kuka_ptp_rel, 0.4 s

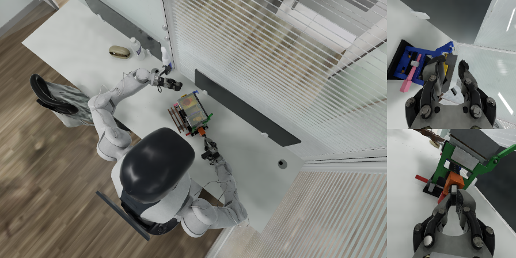R joints -56 -48 12 -73 -79 2 -52, 353 -42 85, 34 94 9, 82 -34 47, 9. L joints 56 -30 -51 -72 -55 -7 -52, 505 310 212, 54 -78 -31, 19 -24 95, 24. Camera 139 -96 1312, 17 13 -98, 63 -77 1

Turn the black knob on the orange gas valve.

R: PTP_REL {A1 0.15, A2 0.13, A3 -0.06, A4 -0.17, A5 0.15, A6 -0.44, A7 0.18}
R: GRIP(23.5)
L: PTP_REL {A1 -0.05, A2 -0.06, A3 0.04, A4 0.05, A5 0.04, A6 -0.02, A7 -0.03}
L: GRIP(23.7)
